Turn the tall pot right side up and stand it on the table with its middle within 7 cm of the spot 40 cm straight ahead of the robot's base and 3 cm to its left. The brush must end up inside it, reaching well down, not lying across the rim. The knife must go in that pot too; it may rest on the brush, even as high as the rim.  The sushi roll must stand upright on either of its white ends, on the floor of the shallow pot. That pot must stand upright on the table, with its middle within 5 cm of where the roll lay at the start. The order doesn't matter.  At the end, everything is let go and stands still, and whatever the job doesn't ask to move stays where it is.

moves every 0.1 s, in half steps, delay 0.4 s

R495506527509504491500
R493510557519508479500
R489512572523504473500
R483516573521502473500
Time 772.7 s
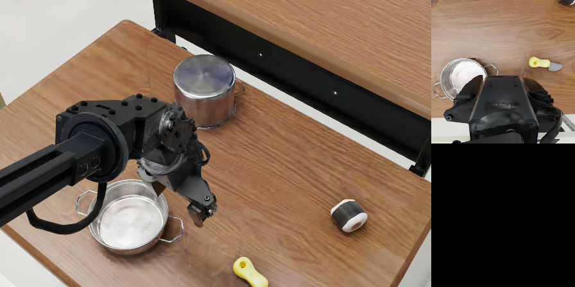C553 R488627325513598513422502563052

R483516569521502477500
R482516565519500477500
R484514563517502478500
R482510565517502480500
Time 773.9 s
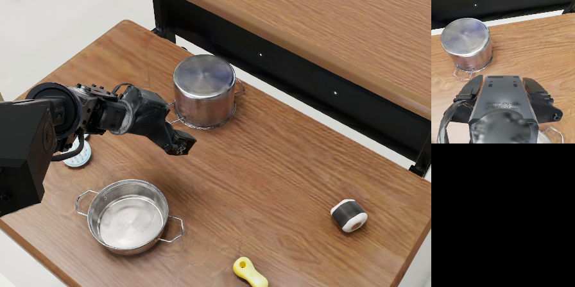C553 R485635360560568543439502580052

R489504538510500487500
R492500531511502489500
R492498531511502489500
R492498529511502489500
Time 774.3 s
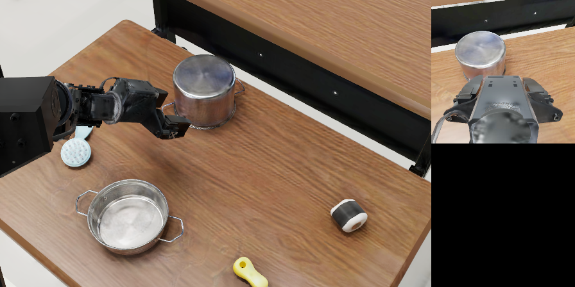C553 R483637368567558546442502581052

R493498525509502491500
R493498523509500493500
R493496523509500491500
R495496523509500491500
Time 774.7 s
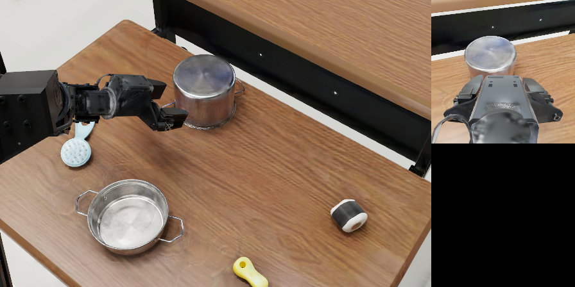C553 R483638373572551547444502583052

R493496521507500493500
R494494515505500495500
R495492511505500495500
R497492508
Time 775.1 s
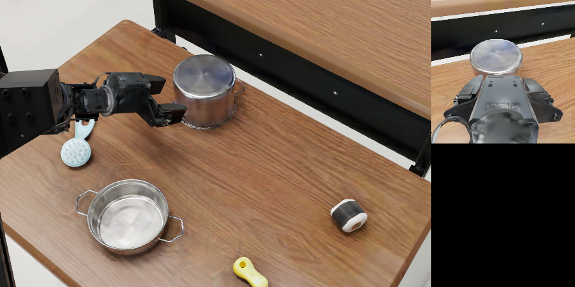C553 R482639376574547548445501584052

R497492508
R497492508
R495492509
R497494504
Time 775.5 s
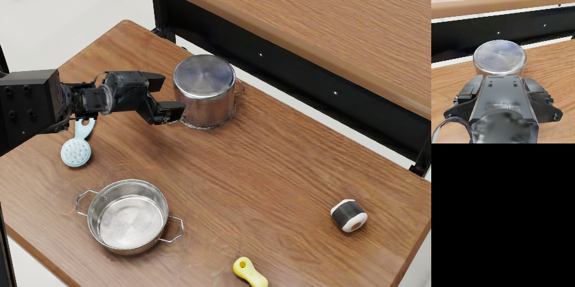C553 R482639376575545548446501584052

R499496504
hold
hold
hold
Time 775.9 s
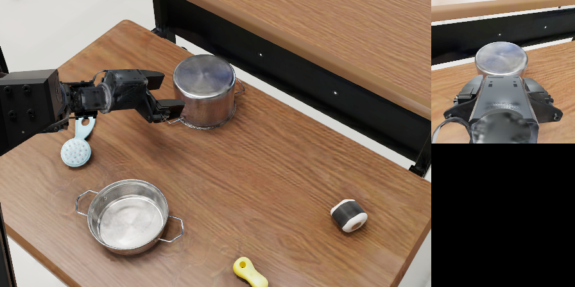C553 R482639377575544549445500584052

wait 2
R500524502498508500500
R501550506498518502500
R501568508498522502500
R501570508498522500500
R509550509498512500500
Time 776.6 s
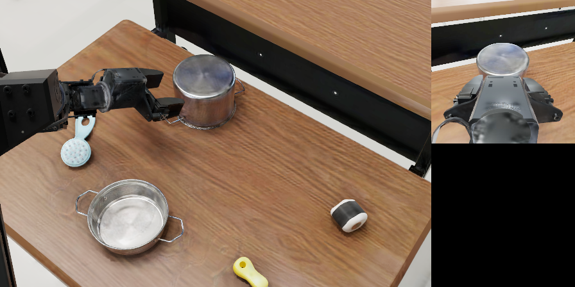C553 R482639378577542548446500584052

R513532508
R510514503500502502460
R506504499500502502460
R502504498498500502461
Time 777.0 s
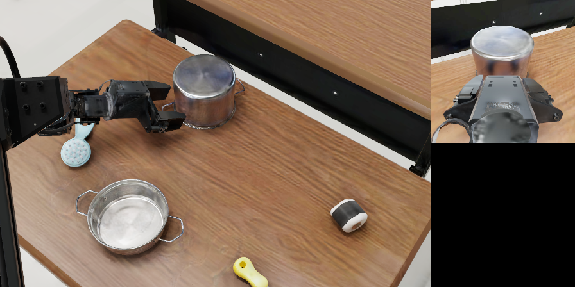C553 R483650380582543538457501590052

R502504498498500502464
R502504500498502502464
R502504500498502502464
R502482500
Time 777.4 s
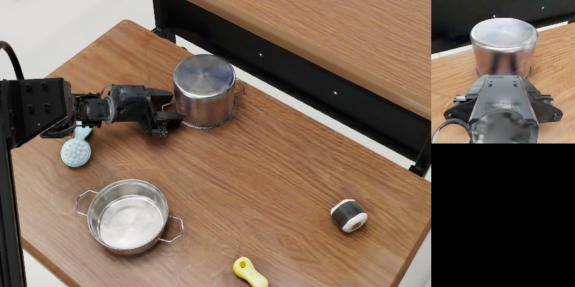C553 R483651381582543538458501591036

R502460500
R502450498
R502440502
R500458502
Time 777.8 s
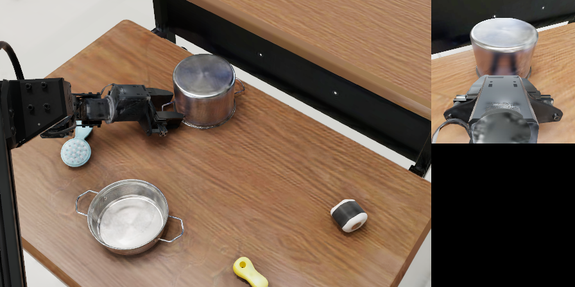C553 R483651381582543538458501591036

R502482500
R502494498
R502496498
R502494498
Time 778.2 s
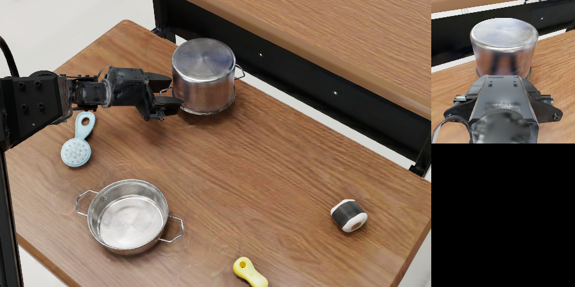C553 R482643382582543539458499591036

R502494498
R500496500
R500496500
hold
hold
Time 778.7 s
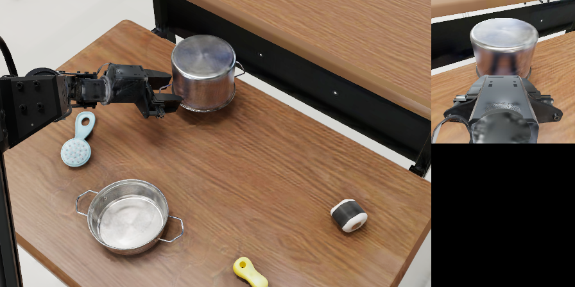C553 R482643382582543538458500591036

hold
hold
hold
R508492481503510490490
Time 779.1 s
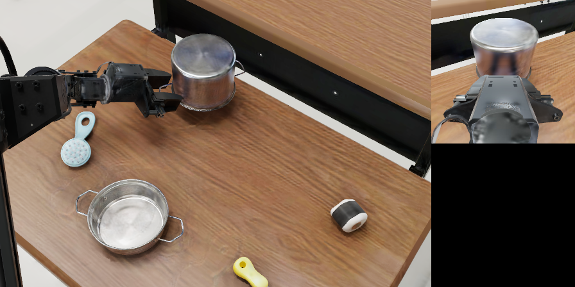C553 R482642382582543538458499591036

R517484461503520479490
R520482451503526475490
R518478455505524475490
R518476455507524473490
R518476453505524473490
R516478455505524473490
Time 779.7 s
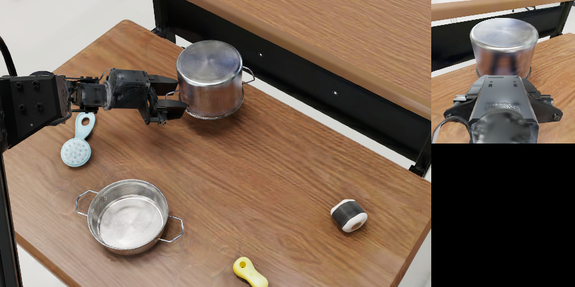C553 R486640375590535527470504595036

R518480453505526473490
R518482453503526473490
R518484453503526473490
R512494470502516484490
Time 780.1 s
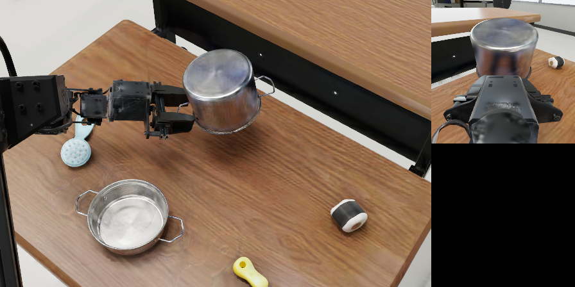C553 R490635365598518510489504599036

R512496472502514486490
R512492468502516484490
R512490470502516484490
R510496481501510490490
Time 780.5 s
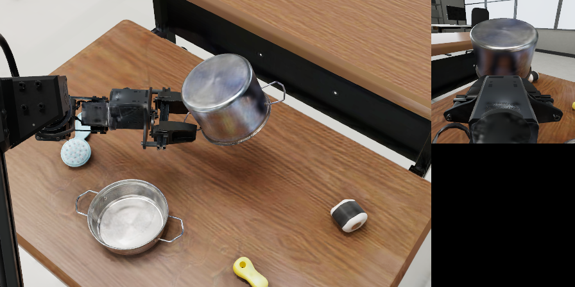C553 R493631358600502496504503600036

R503500492474506499490
R499504496448506505490
R500504498422508508490
R499504496405510511490
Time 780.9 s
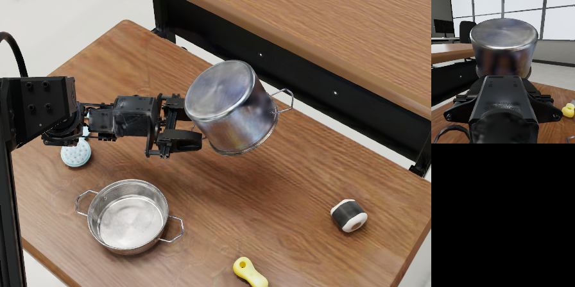C553 R495628353599494488512501599036

R499502496399510511490
R500502498401510511490
R500502498401510511490
R500502498401510511490
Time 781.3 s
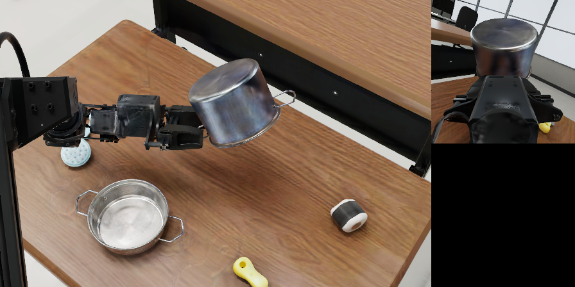C553 R495629353599494488514552584036

R500502498401510511490
R500502498401508511490
R500502498401510511490
R500502498401510511490
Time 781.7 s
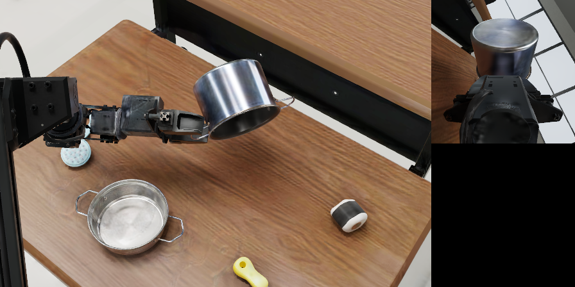C553 R495629353599493488509597523036

R500502498401510511490
R500502498401510511490
R500502498401510511490
R500502498401510511490
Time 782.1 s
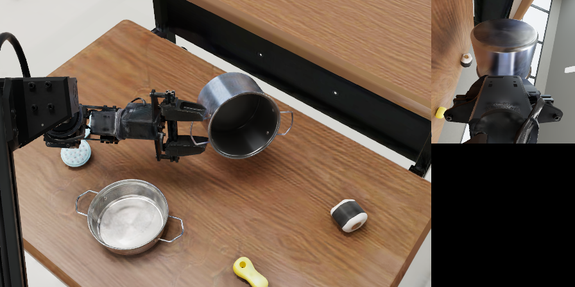C553 R495629353599493488500586450036

R500502498418508509490
R500502498436506506490
R500510500466504502490
R500516500492502499490
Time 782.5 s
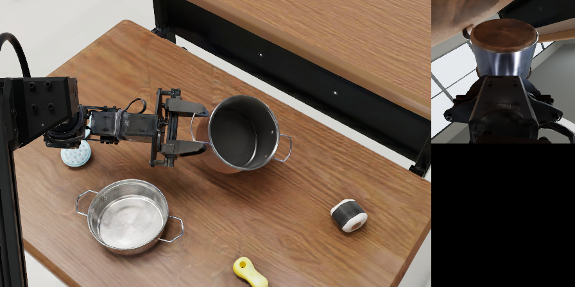C553 R495629352599493488490528404036

R500518500
R500518500
R500518500502500498490
R500518502
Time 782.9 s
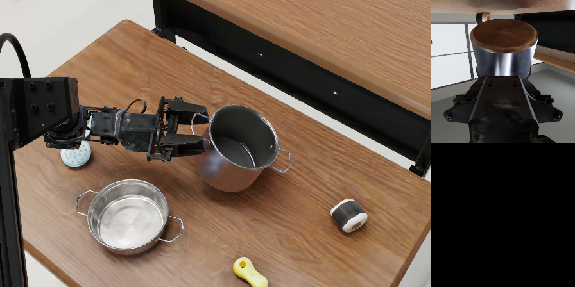C553 R495631352599493488488499401036

R500514502
R500508502504502499516
R500508500502502500516
R502508500502500500515
